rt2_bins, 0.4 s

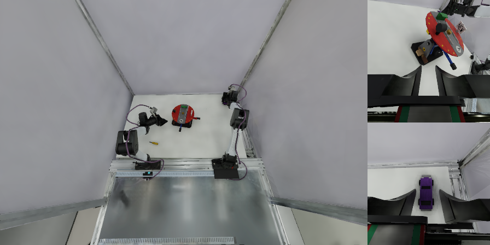R 645 -431 50, 88 -6 -47, -7 -100 0, 67. L 357 179 116, 56 -79 -25, -62 -61 49, 37. Camera -146 2 970, 49 1 -87, -1 -100 -2

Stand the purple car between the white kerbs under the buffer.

0 135 128 124 128 128 129 59 128 128 128 128 128 128 144
